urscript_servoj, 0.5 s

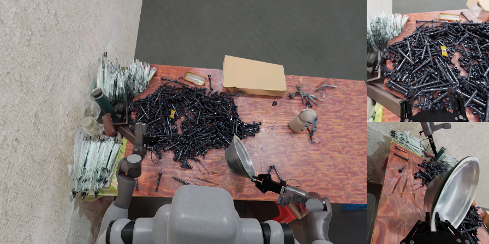R joints -53 45 33 -103 25 -51 62, 247 -282 135, 42 87 -25, 80 -23 55, 9. L joints 6 25 6 -126 -39 59 19, 469 226 128, 80 -15 -58, -16 -99 3, 70. Camera -3 33 1217, 45 2 -89, 2 -100 -1
servoj([-0.9291, 0.7874, 0.5765, -1.7981, 0.4443, -0.8848, 1.0884]) # right
rq_move(223) # right
servoj([0.1048, 0.4300, 0.1056, -2.1929, -0.6799, 1.0216, 0.3341]) # left
rq_move(0) # left

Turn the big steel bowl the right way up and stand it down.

servoj([-0.8245, 0.7995, 0.5759, -1.8772, 0.1285, -0.9864, 1.0540]) # right
rq_move(255) # right
